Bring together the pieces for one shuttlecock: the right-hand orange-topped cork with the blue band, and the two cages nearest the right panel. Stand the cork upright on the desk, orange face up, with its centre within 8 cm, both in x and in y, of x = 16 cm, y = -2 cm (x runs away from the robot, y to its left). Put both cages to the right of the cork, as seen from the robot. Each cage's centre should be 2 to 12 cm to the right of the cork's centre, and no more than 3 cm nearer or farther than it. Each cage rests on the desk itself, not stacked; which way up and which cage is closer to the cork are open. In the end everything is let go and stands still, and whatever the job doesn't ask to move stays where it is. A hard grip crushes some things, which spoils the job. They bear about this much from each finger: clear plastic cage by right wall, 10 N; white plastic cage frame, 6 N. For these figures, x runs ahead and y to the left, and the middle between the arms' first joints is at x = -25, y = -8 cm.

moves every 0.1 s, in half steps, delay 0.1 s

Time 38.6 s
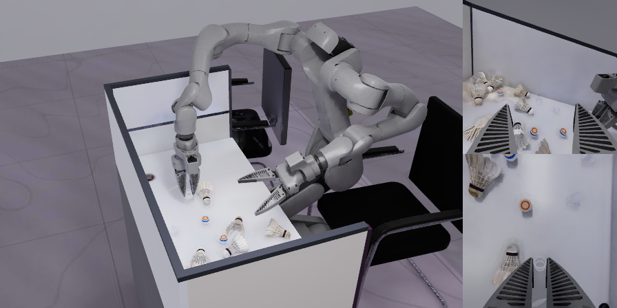C534 R461795619499600502405499469025e481684688 L511760569410532471461469586118e662723636

R552500438
R537502458
R529518468
R524530470
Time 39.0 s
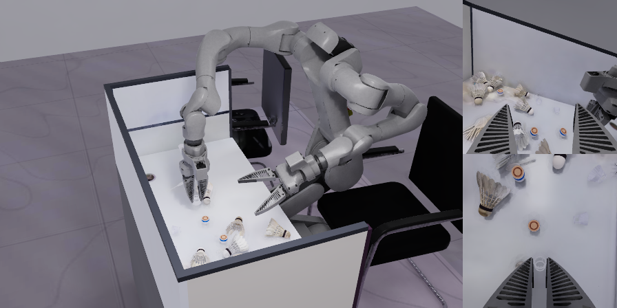C534 R469795609498600502405499469025e484687679 L511760569410532471461469586118e662723636

R528532470
R524526475e513506477
R515516482e508494484
R499510485
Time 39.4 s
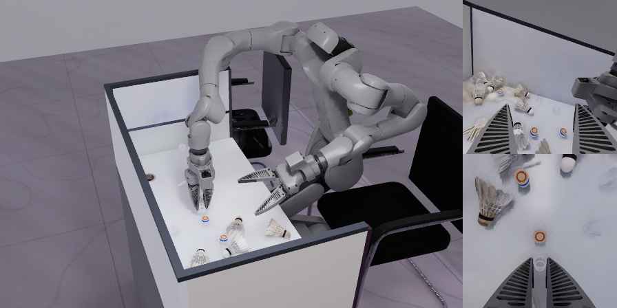C534 R473800606500600503405500469025e487690675 L511760569410532471461469586118e662723636

R497514490
R500518494
R501518496
R499516496
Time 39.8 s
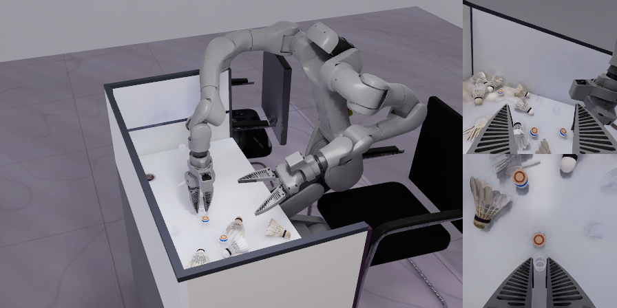C534 R473803605499600502405500469025e487691673 L511760569410532471461469586118e662723636

R499516496e501496496
R498514495e501494496
R496506488
R497506490
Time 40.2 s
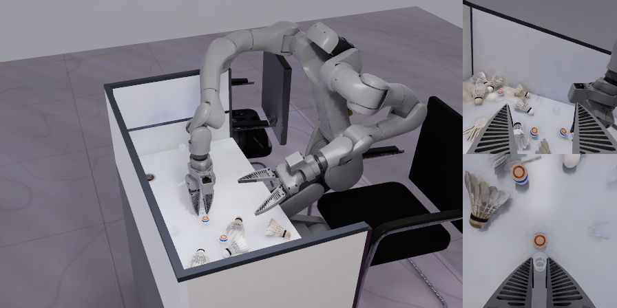C534 R473805605499600502405500469025e488691673 L511760569410532471461469586118e662723636

R500504494
R501504496
R501504496
R501504496
R501504496
R501502496
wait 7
R501502498498500499518
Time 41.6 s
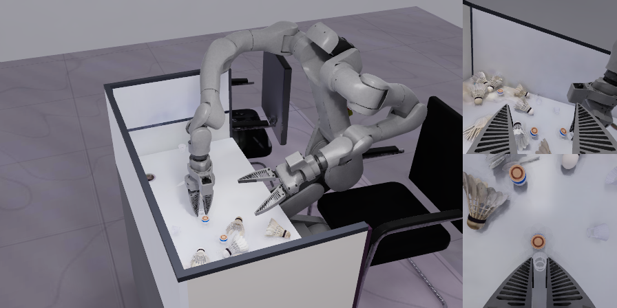C534 R473806604499600502405499469025e488691673 L511760569410532471461469586118e662723636

R501502496498500499518
R503502497498500499511
R503500497
R503498497
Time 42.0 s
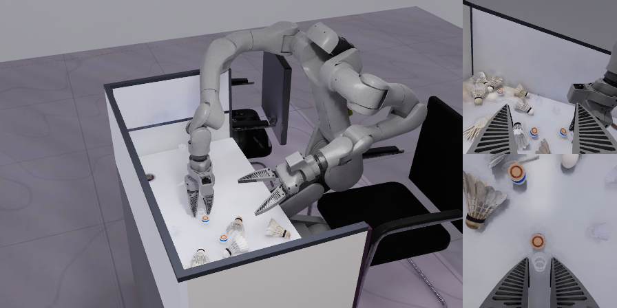C534 R473806605499600501405499469042e488691673 L511760569410532471461469586118e662723636

hold
hold
R499466502502500501500
R497432503506500502500
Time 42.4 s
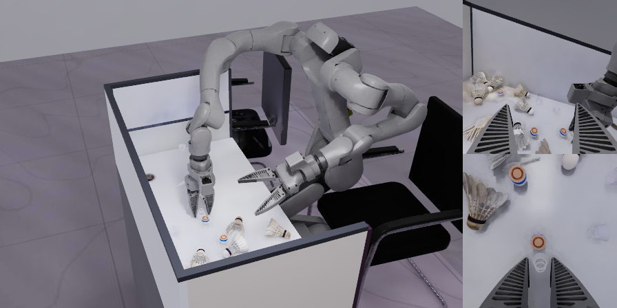C534 R474805604499600501405500469042e487690674 L511760569410532471461469586118e662723636

R473422533508500503500
R455432560509498505500
R442456577508500507500
R444470571506500507500
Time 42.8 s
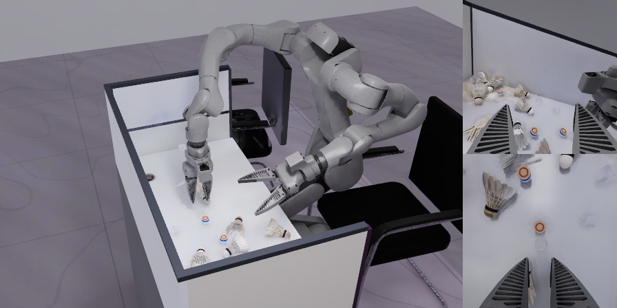C534 R470793611499600506405501468042e485681677 L511760569410532471461469586118e662723636

R449480569505500504500
R453482566505498504500
R454484568505500504500
R454484568505500504500
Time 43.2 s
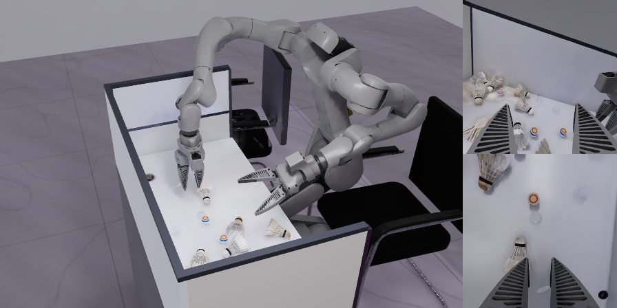C534 R463790625497600509405501468042e482675686 L511760569410532471461469586118e662723636

R461490571505500504500
R471494574505498504500
R474498576505498504500
R476498577505500504500
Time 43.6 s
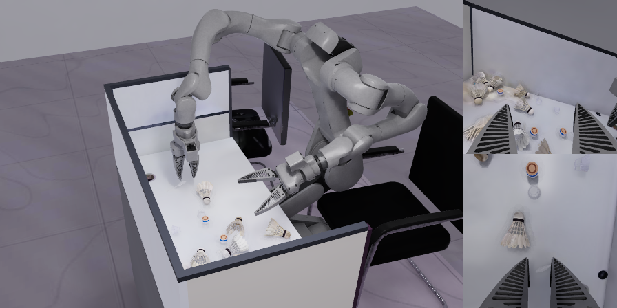C534 R458789639496599513406501467042e480671695 L511760569410532471461469586118e662723636

R478500577505500504500
R480502578504498506500
R481502576504498506500
R483502577
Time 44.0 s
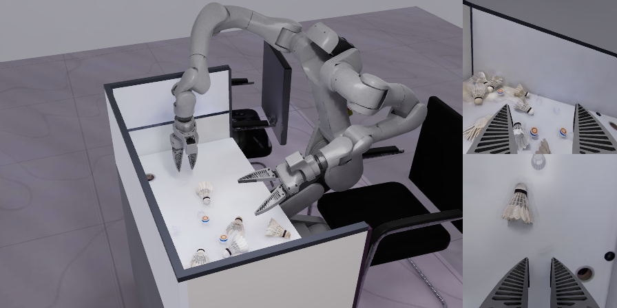C534 R455790653495599516406500467042e479668705 L511760569410532471461469586118e662723636

R481500574505500504500
R481500576505500504500
R481502576505498504500
R483502575
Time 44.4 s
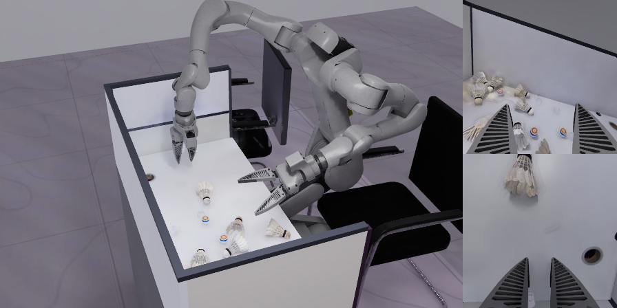C534 R453791669493598519406500466042e480666715 L511760569410532471461469586118e662723636

R484500573503500503500
R481500574505500504500
R482502572505498504500
R484502573
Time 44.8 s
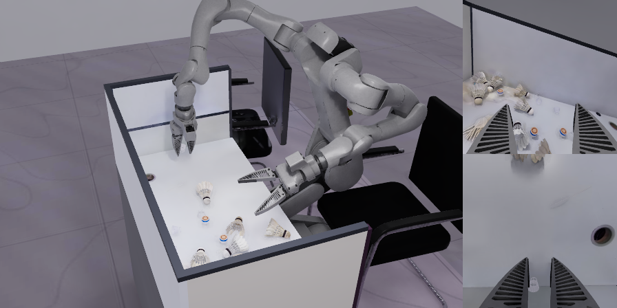C534 R451792683492597522406500466042e482664725 L511760569410532471461469586118e662723636

R486500567503500503500
R486498557e513502541
R486498544503498503500e509504533
R494500540
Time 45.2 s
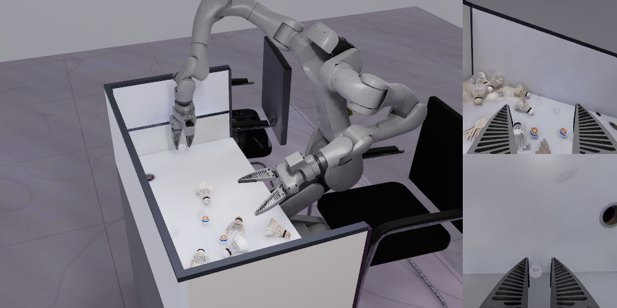C534 R449793695491597524406500465042e484663733 L511760569410532471461469586118e662723636

R494500534
R492500527502500501500
R492498523
R493498519
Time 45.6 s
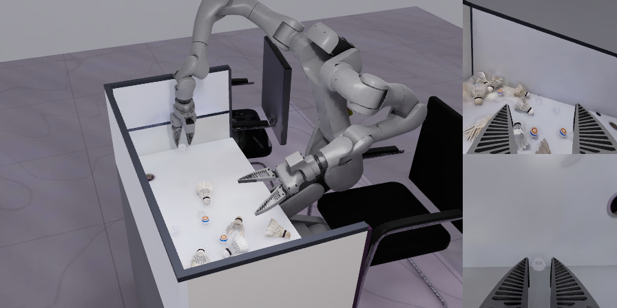C534 R449793701491596525406500465042e486663736 L511760569410532471461469586118e662723636

R492498516503500503500
R494498517
R493498519
R491498518
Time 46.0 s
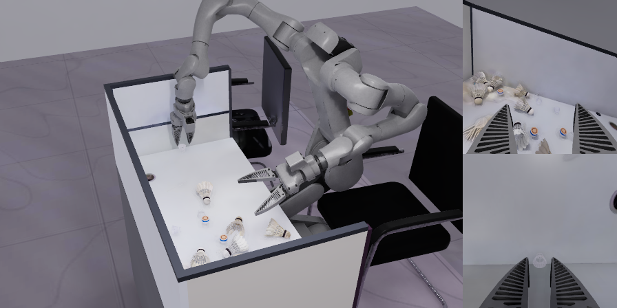C534 R449794703491596526406500465042e486662737 L511760569410532471461469586118e662723636

R490498516
R494498511
R495498507
R494498504
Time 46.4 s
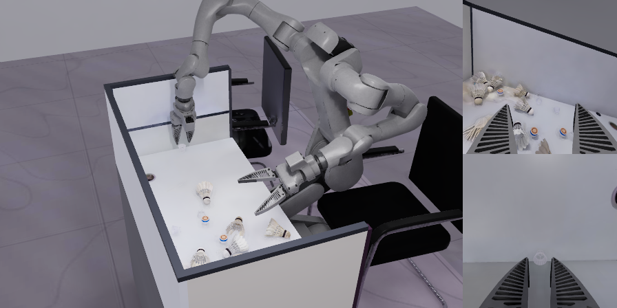C534 R449794705491596526406500466042e487662738 L511760569410532471461469586118e662723636

R493498506
R493498506
R495498502
hold
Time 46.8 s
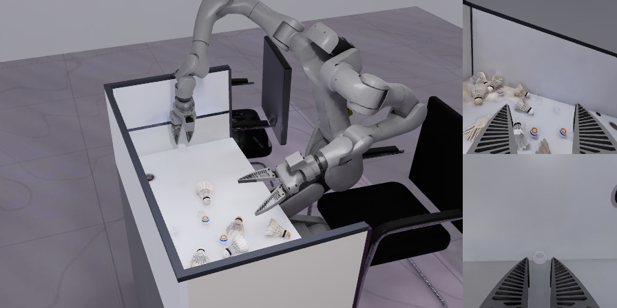C534 R448793705490596526406500466042e487662739 L511760569410532471461469586118e662723636

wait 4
R498528512
R498556523
R503560522
R505550515
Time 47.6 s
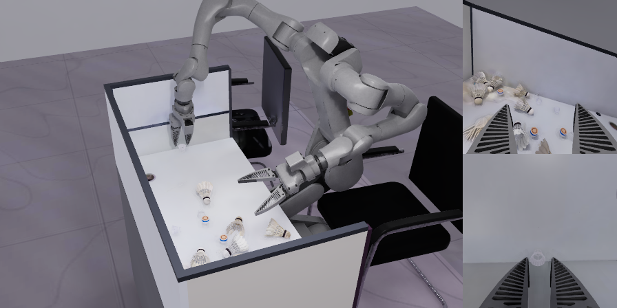C534 R447799708489596526406499465042e486665739 L511760569410532471461469586118e662723636

R504528508501500498495
R505514504501500498495
R504504501500500500495
R504504501500500500495
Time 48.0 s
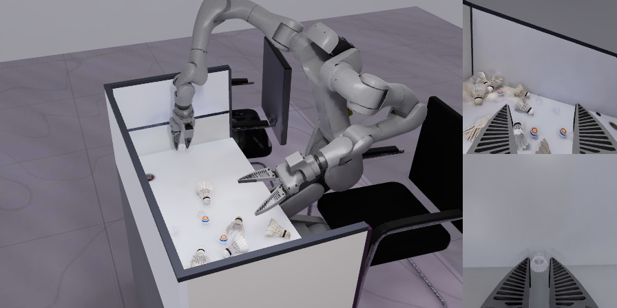C534 R447803709490596526406499465036e486668739 L511760569410532471461469586118e662723636

R504504501500500500495
R501502503
R503502503
R503502503
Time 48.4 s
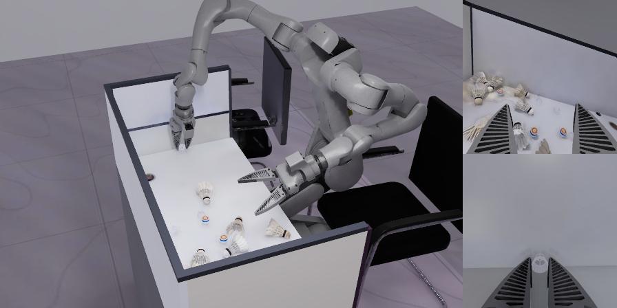C534 R447804709489596526406499465032e486668739 L511760569410532471461469586118e662723636

hold
R503484497
R505468493
R503446486
R504436482
R500456487
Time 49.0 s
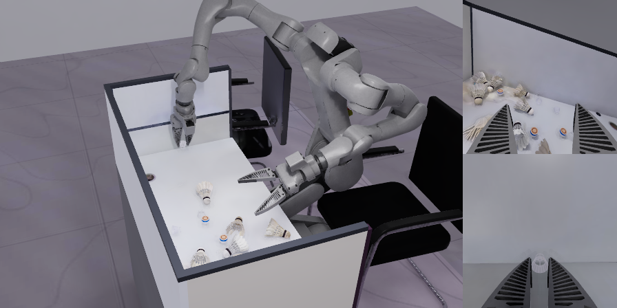C534 R448797708490596527406500465032e487665739 L511760569410532471461469586118e662723636

R497480490
R500494494
R499494496
R500494494
R500496494
R499496496
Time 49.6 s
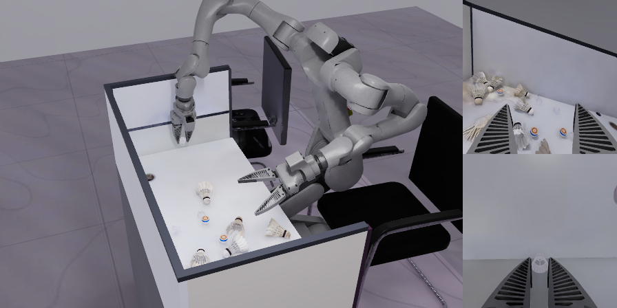C534 R448794707490596527406500465032e487662739 L511760569410532471461469586118e662723636

R499496496
R499498497
hold
hold
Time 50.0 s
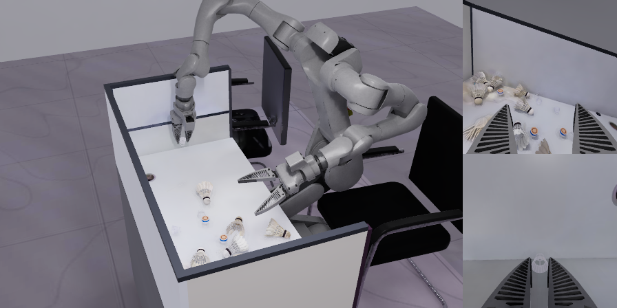C534 R448793706490596526406499465032e487662739 L511760569410532471461469586118e662723636

hold
R503498469
R505496440
R507502451
R508504454
R509500440
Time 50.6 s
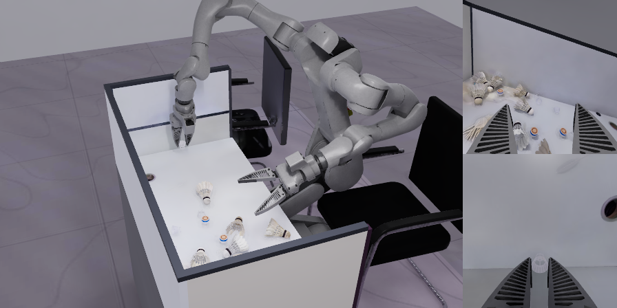C534 R449792696489596526406499465032e484663732 L511760569410532471461469586118e662723636

R510500431
R506504460
R506504460
R508500443
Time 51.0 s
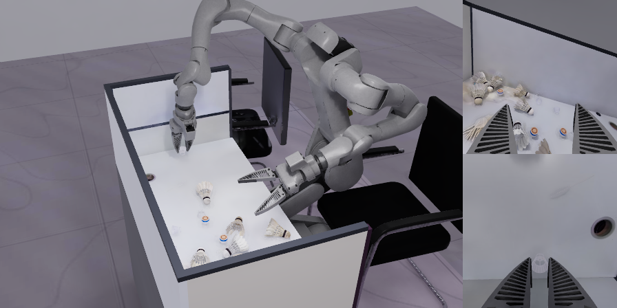C534 R450791684489596526406499465032e481665723 L511760569410532471461469586118e662723636

R510500431
R509504458
R509502458
R511500442
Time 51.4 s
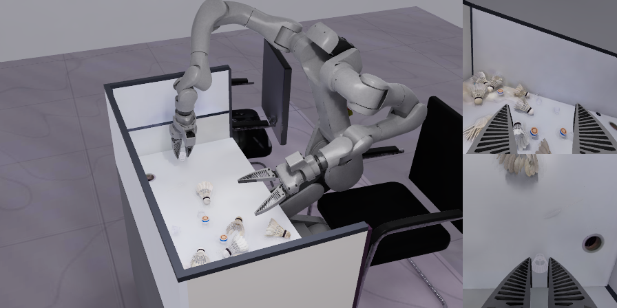C534 R451790673489596526406499465032e479667713 L511760569410532471461469586118e662723636

R509500429
R508504456
R508502456
R511500442e507500439
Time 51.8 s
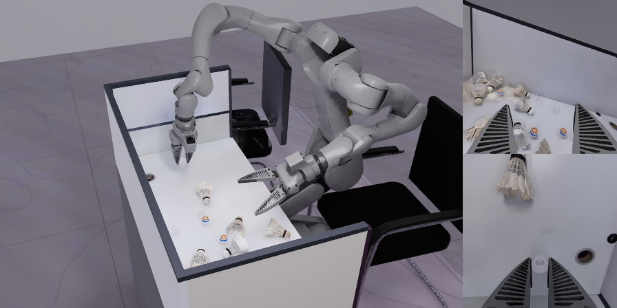C534 R452789662489596526406499465032e479668703 L511760569410532471461469586118e662723636

R512500428e512502428
R503500452
R507502451
R511500436
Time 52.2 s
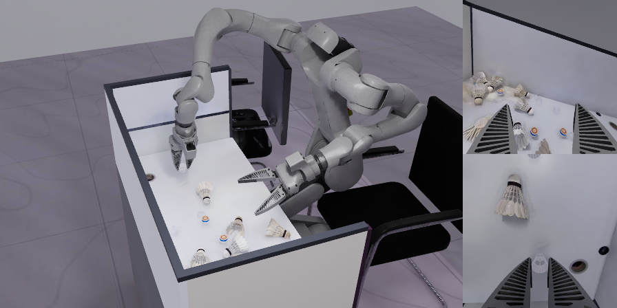C534 R453788651489596527406499466032e481669692 L511760569410532471461469586118e662723636

R511500423
R506502449
R512506449
R518508439
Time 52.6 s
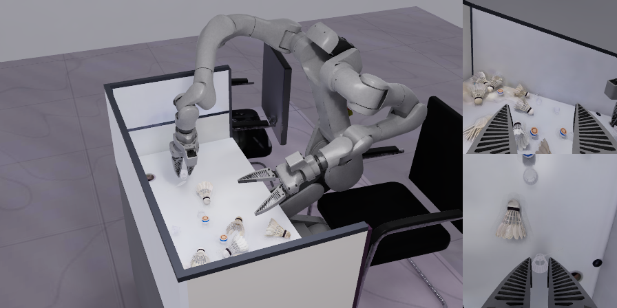C534 R455788639490596526406500466032e484672682 L511760569410532471461469586118e662723636

R524510430
R514510456
R520512456
R528516446e531526450
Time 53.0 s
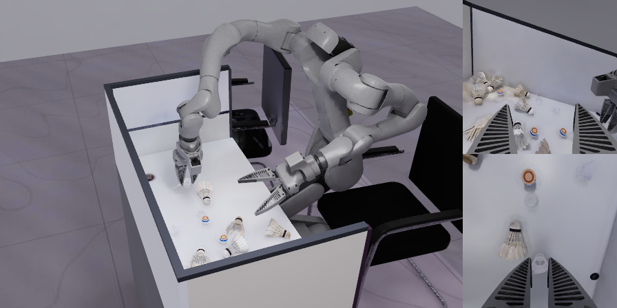C534 R459789628490596526406500466032e488676672 L511760569410532471461469586118e662723636

R536518437
R525516462
R515530476
R509540480
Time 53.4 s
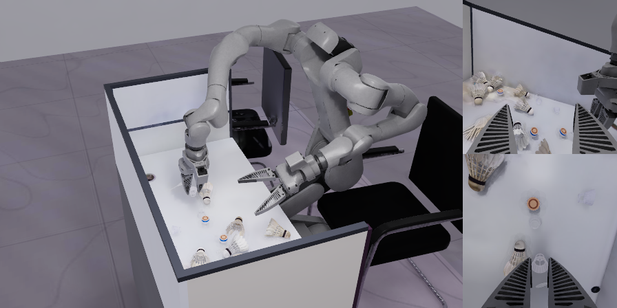C534 R465791618490596526406500466032e494681664 L511760569410532471461469586118e662723636

R512542479
R510536484
R505524491
R501522498
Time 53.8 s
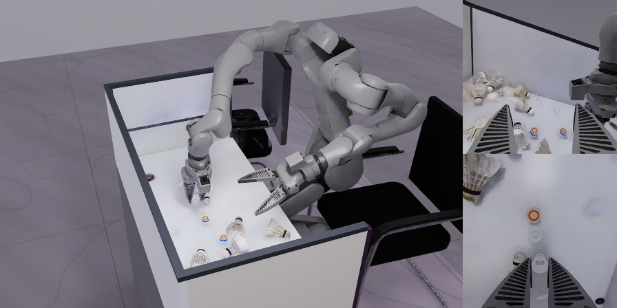C534 R467797614490596526406500466032e497687660 L511760569410532471461469586118e662723636

R495522502
R495522502
R493520502e501526503
R493518502e501526503
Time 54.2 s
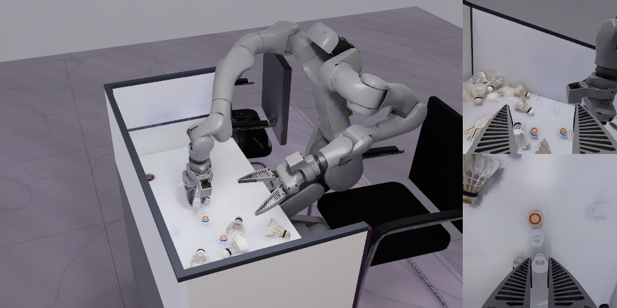C534 R467800613490596526406499465032e498690659 L511760569410532471461469586118e662723636

R501518504
R499516504
R497514503
R497510503
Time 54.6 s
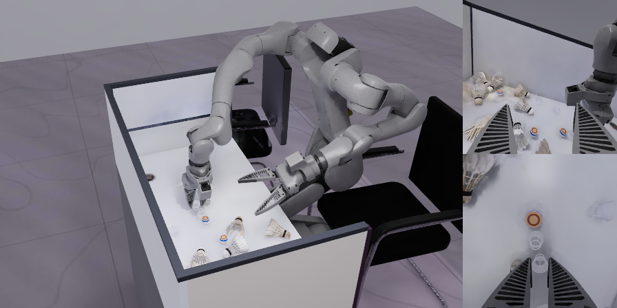C534 R468803614490596526406500466032e499693659 L511760569410532471461469586118e662723636

R495506502
R495504502
R495504502
R495504502
R496504501
R497504501
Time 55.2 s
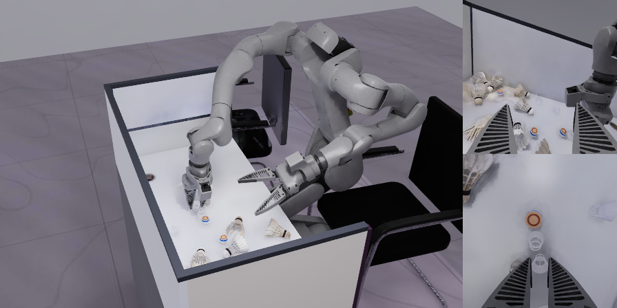C534 R467804614490596526406500466032e499694659 L511760569410532471461469586118e662723636

hold
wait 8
R499502502500500500515
R499502502500500500515
R499502502500500500509
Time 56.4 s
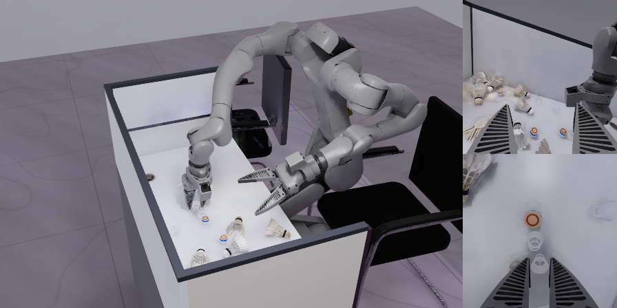C534 R467804614490596526406499465041e499694659 L511760569410532471461469586118e662723636

hold
hold
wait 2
R501476498496500499500
R501452498491500497500
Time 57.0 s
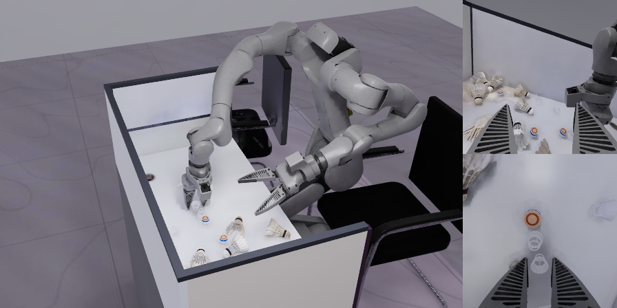C534 R467804614490596526406500465046e498693660 L511760569410532471461469586118e662723636

R494428500487502495500
R490420503487502495500
R489426502488502498500
R491434501488502498500
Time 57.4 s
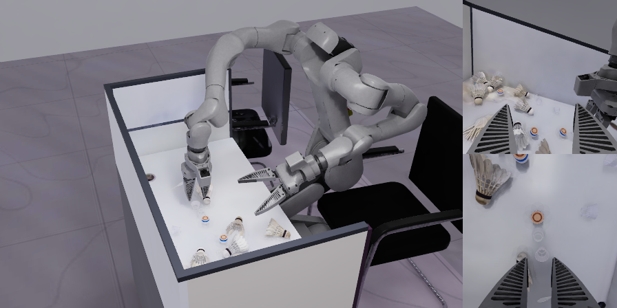C534 R468792613494598518406500465046e491683668 L511760569410532471461469586118e662723636

R493460502492502499500
R493482502
R498494499
R501494498
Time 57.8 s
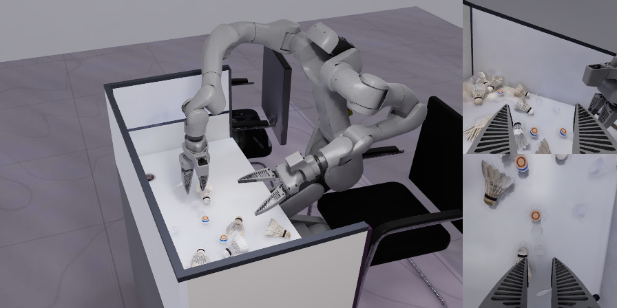C534 R467786614494599514406499465046e488677673 L511760569410532471461469586118e662723636

R501494498
R501496498
hold
hold
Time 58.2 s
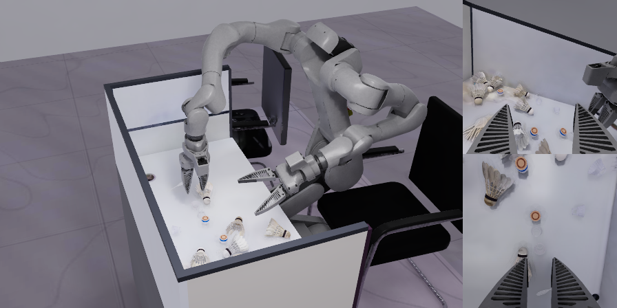C534 R467786614494599513406499466046e488677673 L511760569410532471461469586118e662723636

hold
hold
hold
hold
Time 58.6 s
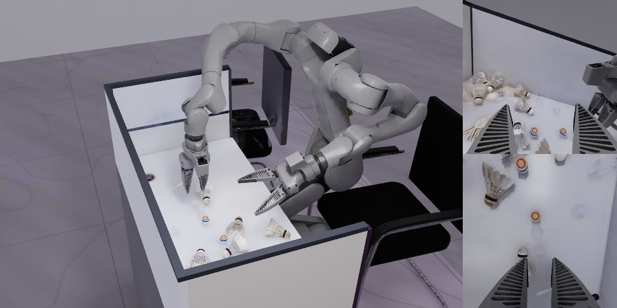C534 R467786613494599513406499466046e488677673 L511760569410532471461469586118e662723636

hold
hold
hold
hold
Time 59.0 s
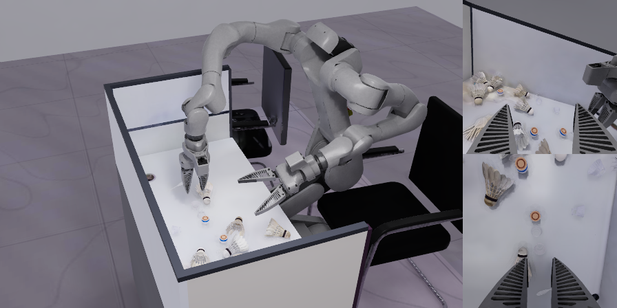C534 R467786613494599513406499466046e488677673 L511760569410532471461469586118e662723636

hold
hold
hold
hold
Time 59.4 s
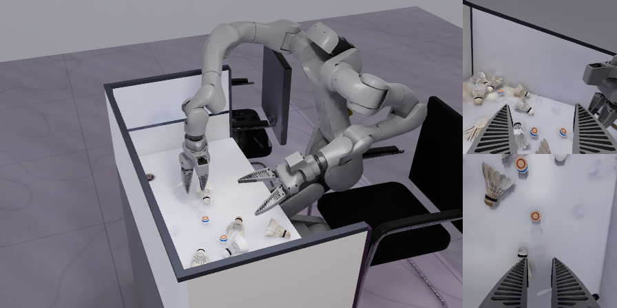C534 R467786613494599513406499466046e488677673 L511760569410532471461469586118e662723636

done
